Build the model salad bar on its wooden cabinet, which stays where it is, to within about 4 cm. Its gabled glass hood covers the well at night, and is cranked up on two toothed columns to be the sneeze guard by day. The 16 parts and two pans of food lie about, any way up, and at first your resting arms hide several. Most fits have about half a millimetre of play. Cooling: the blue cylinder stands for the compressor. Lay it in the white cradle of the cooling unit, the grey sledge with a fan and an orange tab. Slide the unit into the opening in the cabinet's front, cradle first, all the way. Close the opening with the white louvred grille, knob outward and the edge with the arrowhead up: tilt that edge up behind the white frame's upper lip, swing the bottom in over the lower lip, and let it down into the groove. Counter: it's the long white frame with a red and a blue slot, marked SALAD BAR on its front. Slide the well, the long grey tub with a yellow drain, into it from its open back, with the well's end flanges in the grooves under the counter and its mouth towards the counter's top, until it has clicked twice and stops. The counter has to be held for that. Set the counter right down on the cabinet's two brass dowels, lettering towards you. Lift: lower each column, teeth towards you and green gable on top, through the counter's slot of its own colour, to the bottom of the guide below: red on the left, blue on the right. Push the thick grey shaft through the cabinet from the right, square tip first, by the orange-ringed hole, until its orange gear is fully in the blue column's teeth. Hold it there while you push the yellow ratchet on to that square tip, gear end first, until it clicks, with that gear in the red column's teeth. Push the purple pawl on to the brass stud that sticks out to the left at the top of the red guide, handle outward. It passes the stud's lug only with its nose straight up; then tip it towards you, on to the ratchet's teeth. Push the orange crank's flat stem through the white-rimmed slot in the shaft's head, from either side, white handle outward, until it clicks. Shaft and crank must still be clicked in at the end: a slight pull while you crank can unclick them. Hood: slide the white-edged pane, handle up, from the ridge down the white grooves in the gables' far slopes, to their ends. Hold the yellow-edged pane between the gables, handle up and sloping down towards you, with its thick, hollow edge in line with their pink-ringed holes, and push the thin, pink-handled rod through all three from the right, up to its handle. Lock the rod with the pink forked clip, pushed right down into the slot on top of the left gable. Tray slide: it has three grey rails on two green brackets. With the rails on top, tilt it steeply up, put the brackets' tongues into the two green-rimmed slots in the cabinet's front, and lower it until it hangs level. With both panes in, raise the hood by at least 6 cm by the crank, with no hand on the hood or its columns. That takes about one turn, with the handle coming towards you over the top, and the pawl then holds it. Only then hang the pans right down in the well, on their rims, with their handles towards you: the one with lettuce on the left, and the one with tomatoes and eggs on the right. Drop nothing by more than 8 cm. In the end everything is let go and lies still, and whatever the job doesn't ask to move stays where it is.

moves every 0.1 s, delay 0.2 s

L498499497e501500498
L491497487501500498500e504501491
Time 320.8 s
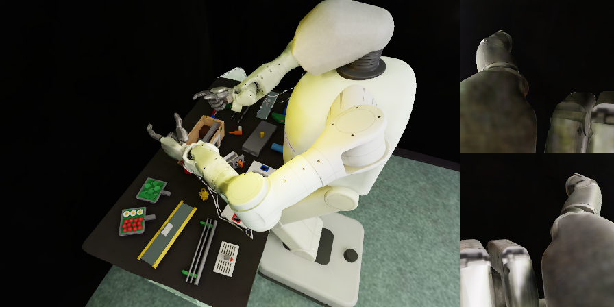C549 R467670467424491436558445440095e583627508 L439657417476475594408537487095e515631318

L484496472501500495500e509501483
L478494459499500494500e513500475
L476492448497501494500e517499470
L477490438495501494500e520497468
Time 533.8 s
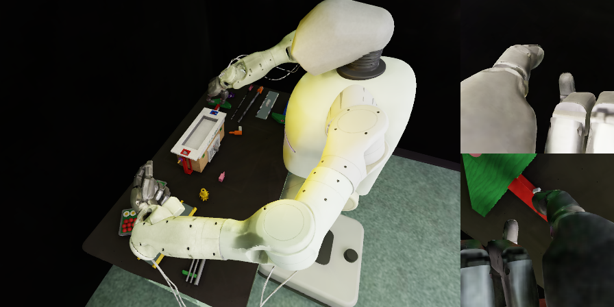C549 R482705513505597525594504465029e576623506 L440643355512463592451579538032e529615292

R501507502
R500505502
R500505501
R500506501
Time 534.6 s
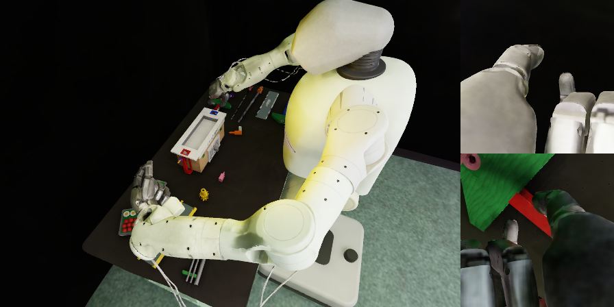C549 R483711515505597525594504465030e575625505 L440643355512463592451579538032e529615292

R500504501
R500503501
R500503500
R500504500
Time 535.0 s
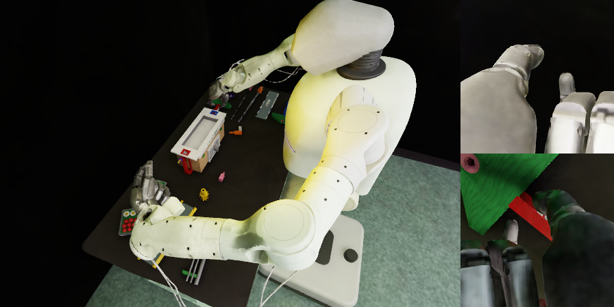C549 R483712515505597525594504465030e574626504 L440643355512463592451579538032e529615292

R500503500
R500502500
R500503500
R500503500
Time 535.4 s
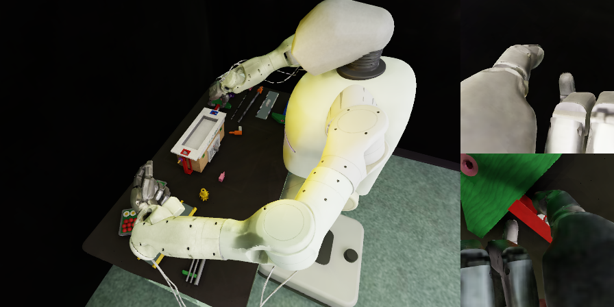C549 R483713515505597525594504465030e574627504 L440643355512463592451579538032e529615292

R499503499500500500488
R499502498500500500488
R499501497500500500494
R499501499500500500488
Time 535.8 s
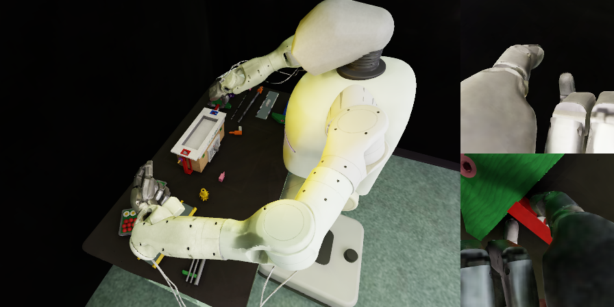C549 R483714515505597525594504465022e574627503 L440643355512463592451579538032e529615292

R500501499500500500487
R500500499500500500494
R500500500500500500494
R500500500500501500494
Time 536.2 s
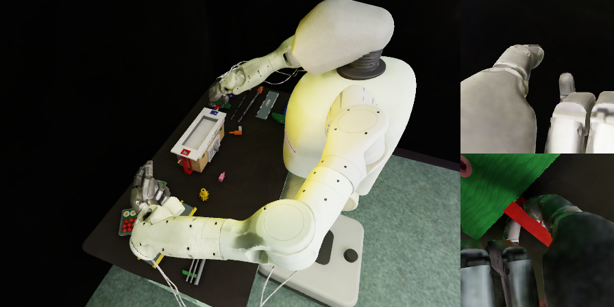C549 R482714515505597525594504465014e574627503 L440643355512463592451579538032e529615292

hold
hold
hold
hold
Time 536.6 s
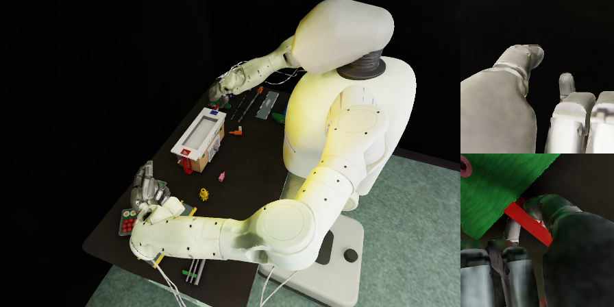C549 R482714515505597525593504465014e574627503 L440643355512463592451579538032e529615292

R500497500
R500493500
R500481501498500500490
R500470501496499500490
R501467500490499502490
R501469498484499503490
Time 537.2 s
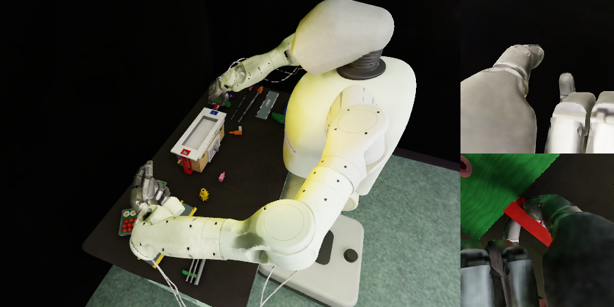C549 R482709514505597523594503465014e575625505 L440643355512463592451579538032e529615292

R501471498482499503490
R501472497482499503490
R501475497482500503490
R500476498482500504490
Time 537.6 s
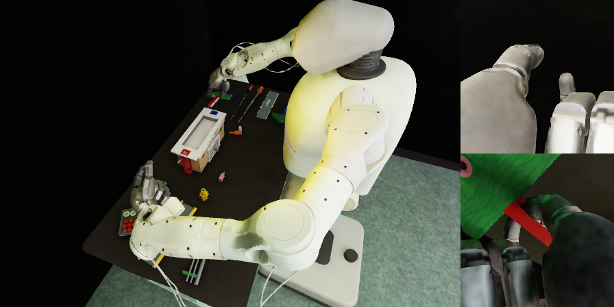C549 R483696513502600500594498466014e581619510 L440643355512463592451579538032e529615292

R501477498482500504490
R501478497482500503490
R501479496482500503490
R501480496483501504490
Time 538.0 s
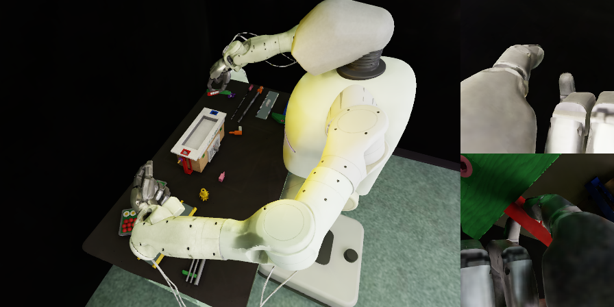C549 R483686511497596472594494468014e585617512 L440643355512463592451579538032e529615292

R501481497483501504490
R502481497482501503490
R502481496482502503490
R501482497482502503490
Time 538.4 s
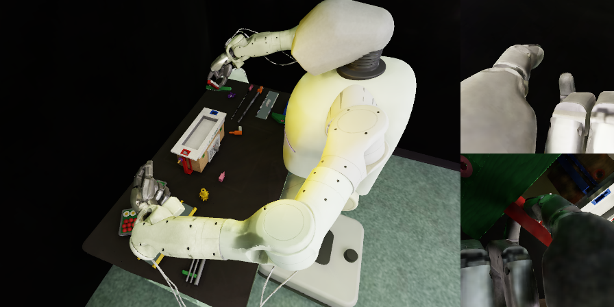C549 R483677509491585448595490469014e586618513 L440643355512463592451579538032e529615292

R501482497482502503490
R501483495482502504490
R502484495482503504490
R502484496482503503490
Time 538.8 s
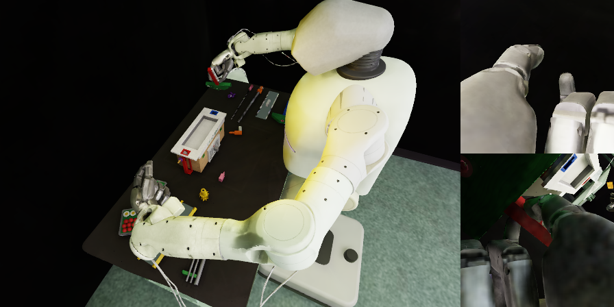C549 R484669507486567427594486469014e587619513 L440643355512463592451579538032e529615292

R501484496482503503490
R501484495482504503490
R502485495483504503490
R502486497483505503490
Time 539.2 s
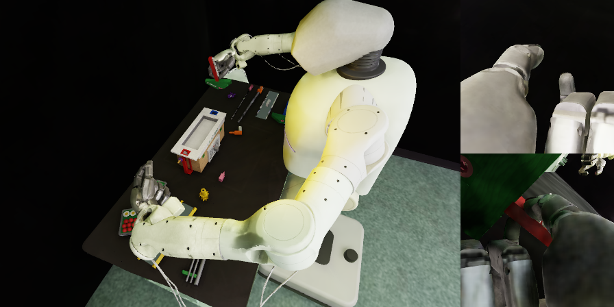C549 R484662505479544413593482469014e589622513 L440643355512463592451579538032e529615292

R501487496483505503490
R501488496483505502490
R501487496483506502490e512514498
R502488496483506503490e514515498
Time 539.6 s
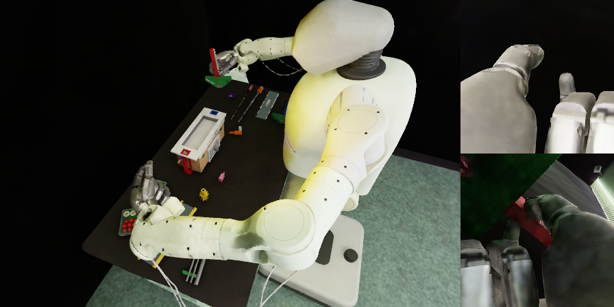C549 R484656502471518406592478467014e593625513 L440643355512463592451579538032e529615292

R502490496483506502490
R501489496483507502490
R502489496483507502490
R502491496483507501490
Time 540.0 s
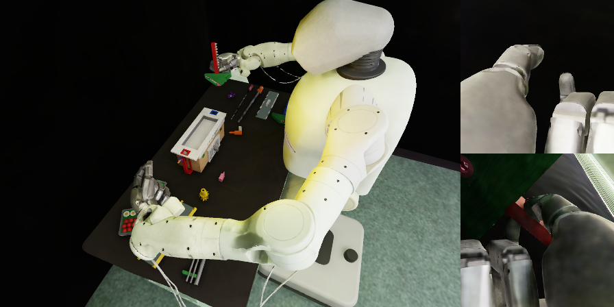C549 R485650500462493408590472466014e598630512 L440643355512463592451579538032e529615292

R501491496484508501490
R501491496484508501490
R502492496484508501490
R502493496484508501490e513511495
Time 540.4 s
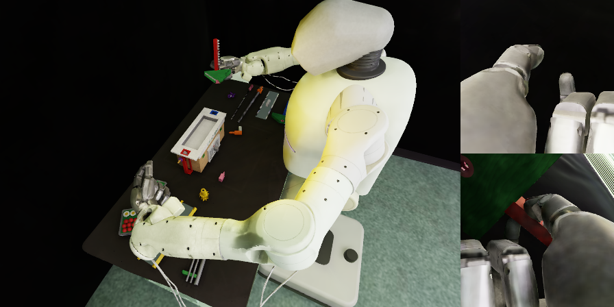C549 R485645498453469417586465464014e604633512 L440643355512463592451579538032e529615292

R502493496484509501490e512512494
R501494494483509500490
R501494494484509500490
R502494495484509500490
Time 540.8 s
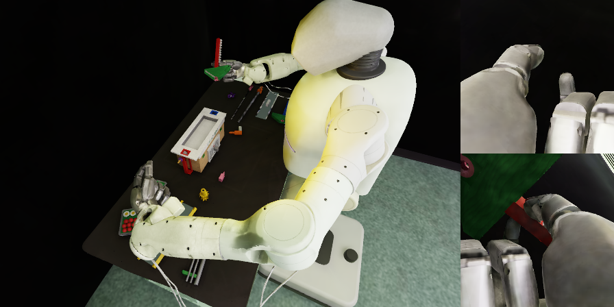C549 R486641496444450434582457463014e609637510 L440643355512463592451579538032e529615292

R502495495484509499490
R501496495485509499490
R501497495485510499490e506519488
R501497494485510499490e505522485
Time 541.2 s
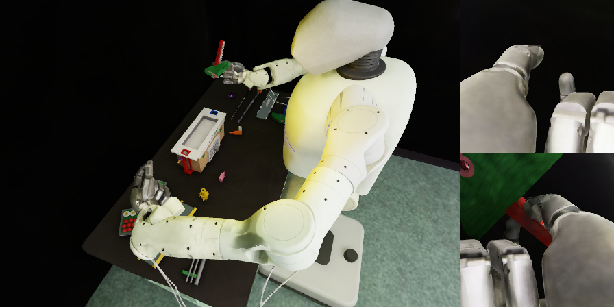C549 R486639494436437456577447464014e612640508 L440643355512463592451579538032e529615292

R501500496490505499490
R501499497491505499490
R501499496489507498490
R501500496491506499490e502519483
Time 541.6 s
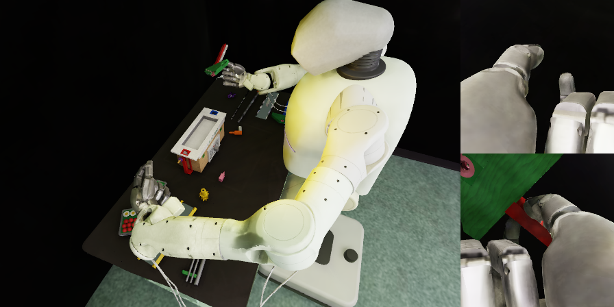C549 R486638492431432476572439466014e613647504 L440643355512463592451579538032e529615292

R501501497493505499490e502520481
R501503497492505498490
R500502497492505499490
R500502497493505499490
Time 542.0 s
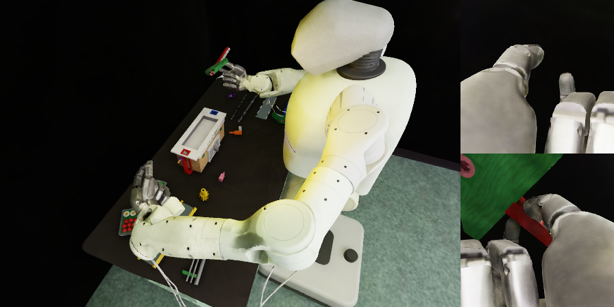C549 R487638491428431492567433468014e614653498 L440643355512463592451579538032e529615292

R501501498496503499490e501514483
R501501499497502500490e502514482
R500504499496502499490
R500503498496503499490
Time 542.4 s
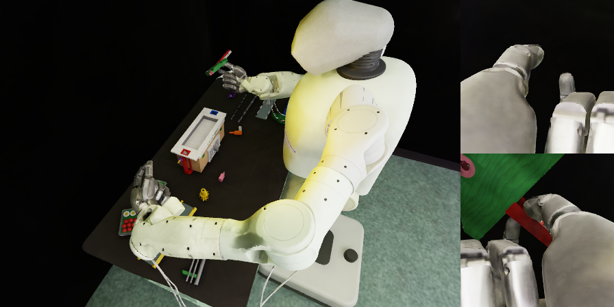C549 R487638490427432501565430470014e614658492 L440643355512463592451579538032e529615292

R500503498496503499490
R500503499496503499490e500512482
R501502499496503499490e500513480
R501503498495502499490
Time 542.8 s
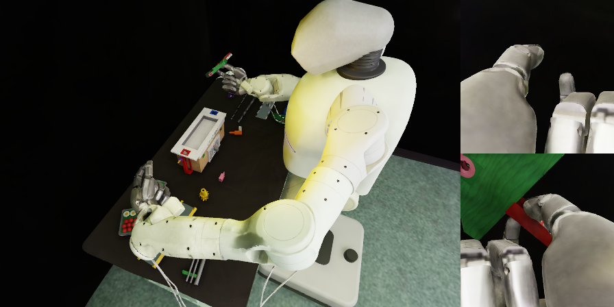C549 R487639489426433508562427472014e613662488 L440643355512463592451579538032e529615292

R500502498496502500490
hold
hold
hold
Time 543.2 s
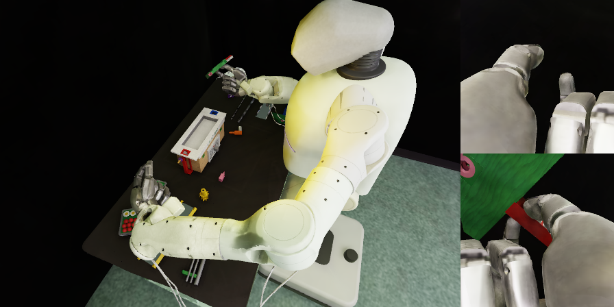C549 R487640489426435514561425474014e613665482 L440643355512463592451579538032e529615292

hold
L500502503e499501501
L501507511497502501500e497502503
L504515522492504502500e495504506
L505520531489505503500e493505508
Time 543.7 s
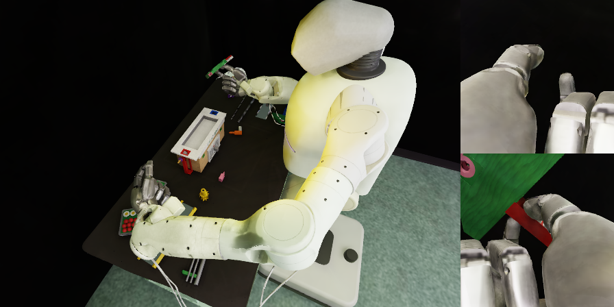C549 R487640489426435515561425474014e613665482 L440644356512464592451579537032e528616293

L506525537487506505500e491506511
L508527541485507507500e490507513
L508526543485507509500e490508514
L508525543485507512500e490509515
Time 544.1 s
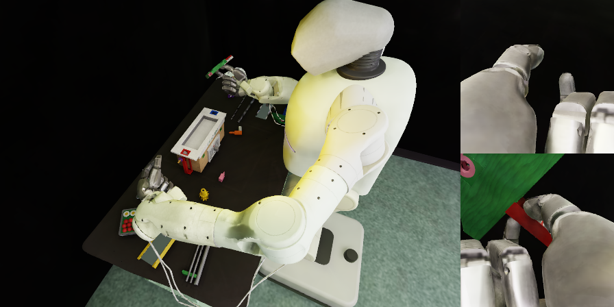C549 R487640489426435515561425474014e613665482 L442653369522482596449582526032e525618296

L508522543486508514500e490509516
L506518540488507514500e490508516
L505514537489506515500e492507515
L504509533491506515500e493507513
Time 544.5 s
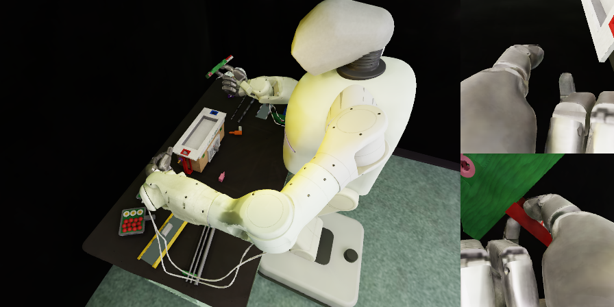C549 R487640489426435515561425474014e613665482 L445664387533509594436576515032e521621302

L503505527494505512500e494506511
L502503520496503509500e496504508
L501502512498502506500e498502505
L501500505e499501502
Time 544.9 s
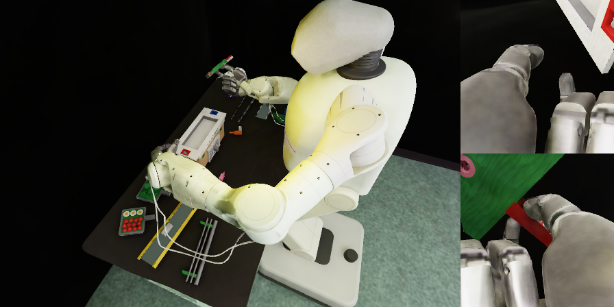C549 R487640489426435515561425474014e613665482 L446667399536528589424563511032e518624307

hold
hold
hold
hold
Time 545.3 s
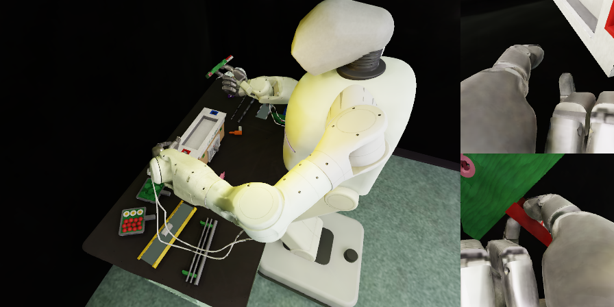C549 R487640489426435515561425474014e613665482 L447667402536530588421561512032e518624308

L500501502e500500501
L501502507499501503500e499502503
L503503514497502507500e498504506
L505503522497503510500e497505508
L506502528497504513500e496507511
L507500533497505516500e496508514
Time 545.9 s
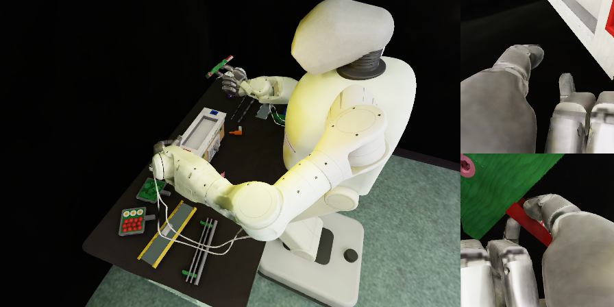C549 R487640489426435515561425474014e613665482 L447669406535535587417555511032e517625310

L509497538498506518500e495509516
L511493543500507521500e496510518
L514488546501508523500e496511519
L518482547502508524500e497511519
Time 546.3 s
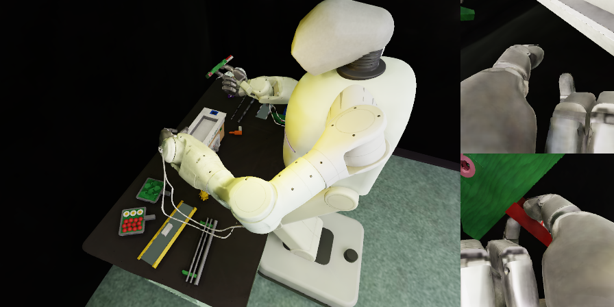C549 R487640489426435515561425474014e613665482 L450668420531547582407533516032e516629315

L521476548505508525500e498511519
L524472548507508526500e499511520
L527468546508508526500e499511520
L530464542509508525500e500511519
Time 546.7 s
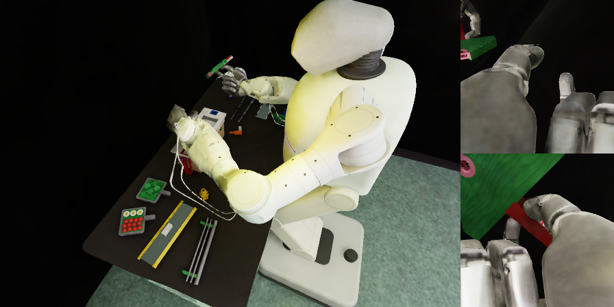C549 R487640489426435515561425474014e613665482 L457659440521554582404495528032e514633323

L532463538510507523500e501510518
L533464533510507521500e501509517
L532466528509507520500e501508516
L529470522509506517500e502507513
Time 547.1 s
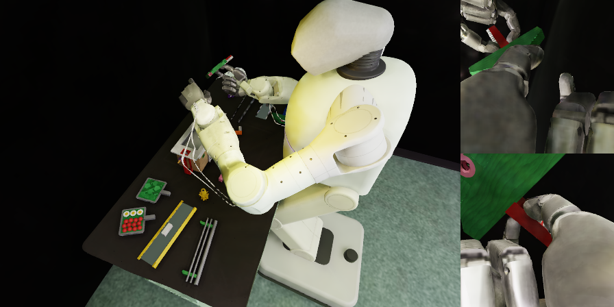C549 R487640489426435515561425474014e613665482 L470644457510548587417457534032e514638331

L525475516508504513500e502505510
L519481511506503509500e501504508
L511489506503502505500e501502505
L505496503e500501502
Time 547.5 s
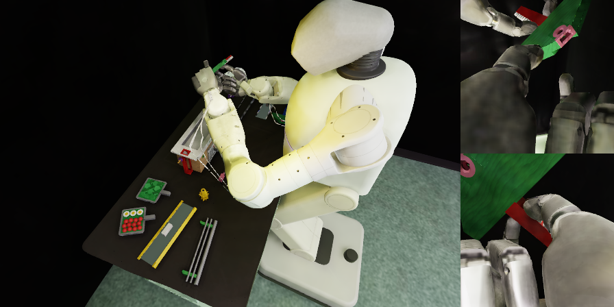C549 R487640489426435515561425474014e613665482 L481632466507540592432435533032e515640336

hold
hold
hold
hold
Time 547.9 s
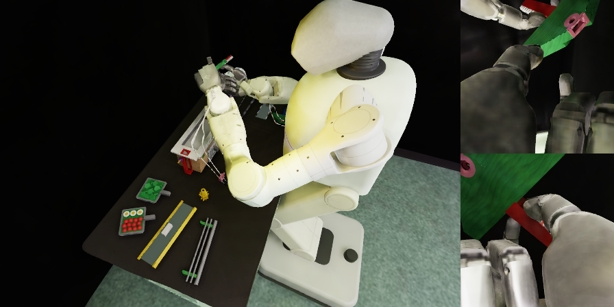C549 R487640489426435515561425474014e613665482 L483630467507538592434432533032e515641338

L500503504
L500505508
L501505509
L501504509
L500504508
L500503507
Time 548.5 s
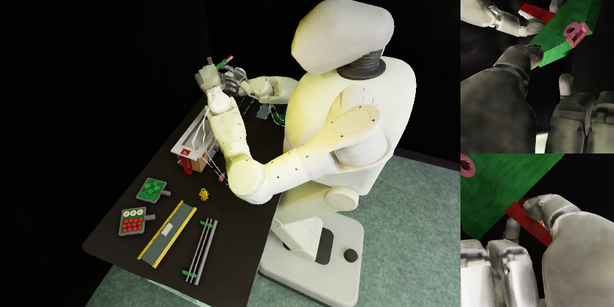C549 R487640489426435515561425474014e613665482 L483632470506538592434432533032e515641340

L501503506
L501501504
L501501504
L500502504
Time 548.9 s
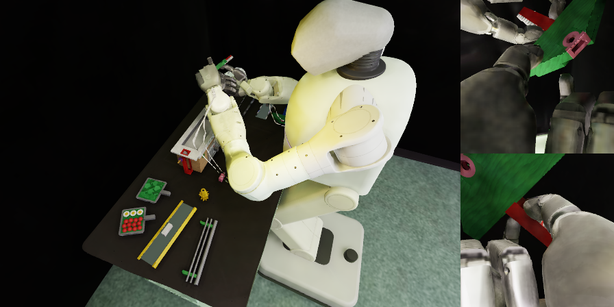C549 R487640489426435515561425474014e613665482 L483634473506538592434432533032e515642343

L500502504
L501501504
L501501504
L500501504
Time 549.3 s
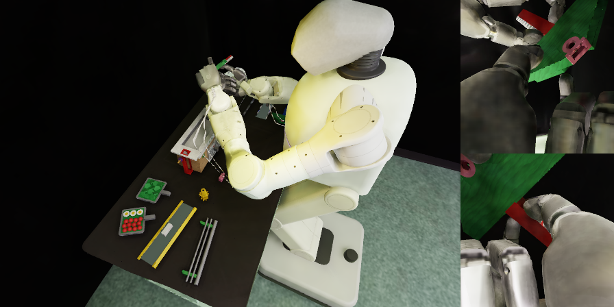C549 R487640489426435515561425474014e613665482 L483634474507538592434432533032e515642345

L500501503
L501501503
L501501504
L500501504
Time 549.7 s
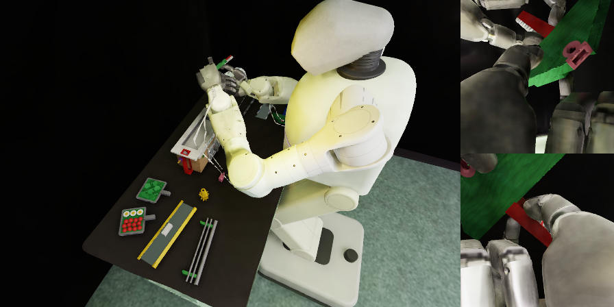C549 R487640489426435515561425474014e613665482 L483635476507538592434432533032e516642346

L500501503
L501501502
L501499503500500500486
L502497504500500500486
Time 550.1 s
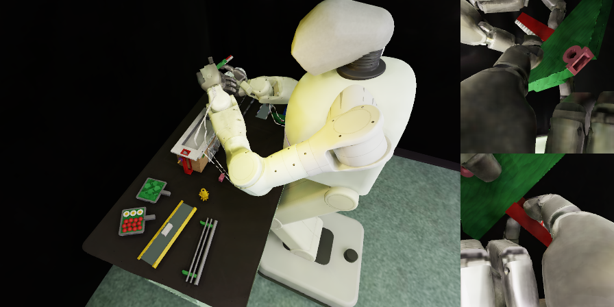C549 R487640489426435515561425474014e613665482 L483636477507538592434432533032e516642347

L501498502500500500482
L500499500500500500489
L500499500500500500494
L500499500500500500494
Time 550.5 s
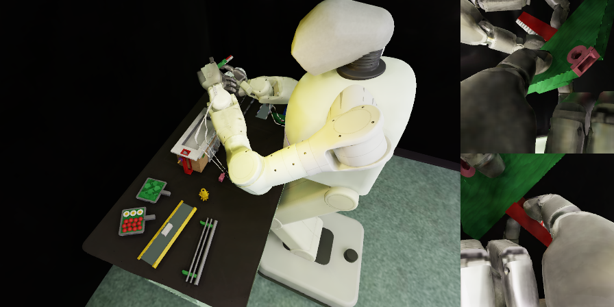C549 R487640489426435515561425474014e613665482 L484635478507538592434432533015e516642348

L499499500500500501494
hold
hold
hold
hold
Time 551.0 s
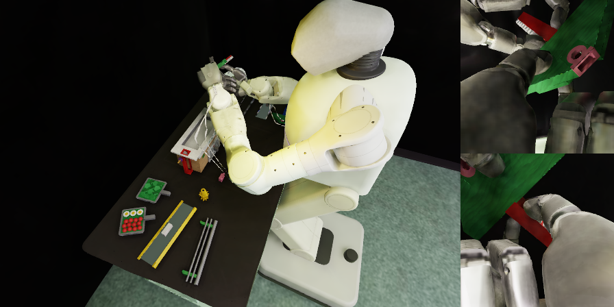C549 R487640489426435515561425474014e613665482 L484635478507539592435432533015e516642348

R500500500500500500522
R500501500500500500522
R500501500500500500516
hold
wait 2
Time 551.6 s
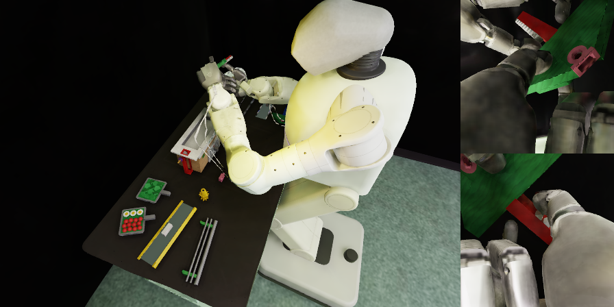C549 R487641489426435515561425474031e614665482 L484635478506538592435432533014e515642348

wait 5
R509507499e510500500
R525521495e527499497
R528524495e530499496
R514513497e515499498
R503503500
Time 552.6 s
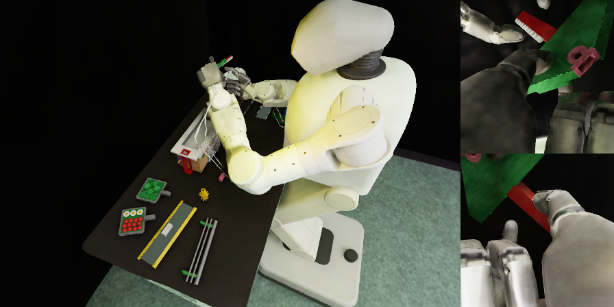C549 R493646487426434515561425474031e619665481 L484635478506539592435432533014e515642348

hold
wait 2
R506507517504504499500e506499499
R519520547513510497500e517498497
R523524550514511496500e519498496
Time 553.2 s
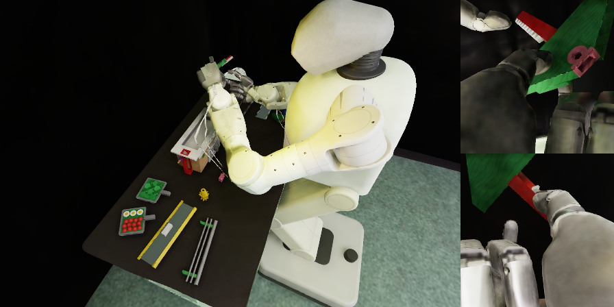C549 R496648489426435515561425473031e623665481 L484635478506539592435432533014e515642348

R513513524506505498500e510499498
R503503505
hold
hold
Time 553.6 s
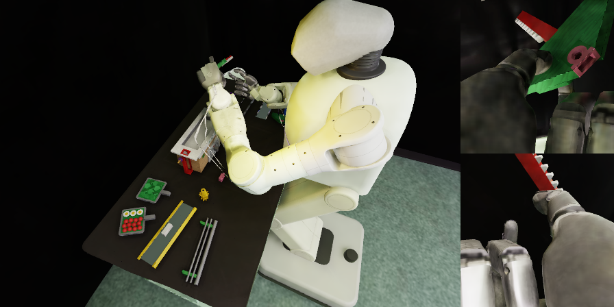C549 R502655503425435514555428457031e628664480 L484635478506539592435432533014e515642348

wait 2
R499500520506505497500e497499503
R502499566516516490500e490498508
R509496600521524485500e486496512
R513494583516520488500e489497510
